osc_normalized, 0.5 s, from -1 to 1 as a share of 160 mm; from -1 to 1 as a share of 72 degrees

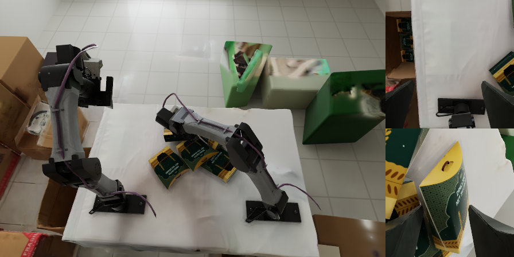R 313 -7 87, 58 -28 -77, 54 -57 62, 58. L 278 361 305, 48 2 -88, 1 -100 -1, 87. Camera -197 -6 959, 51 3 -86, 5 -100 -1

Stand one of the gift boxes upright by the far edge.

[0.012, 0.005, 0.010, -0.046, 0.021, 0.059, 0.13, 0.000, 0.000, 0.000, 0.000, 0.000, 0.000, -1.00]
